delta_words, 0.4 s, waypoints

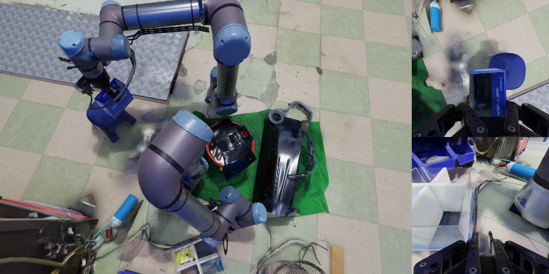R 8 1105 -47, -65 73 -21, -32 0 95, 21. L -407 817 500, 0 100 0, -82 1 57, 59. Camera 1132, 0 94 35, 100 0 0

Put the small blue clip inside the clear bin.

R down 1 tipaway 0 L left 113 down 72 away 16 cw 5 close 1
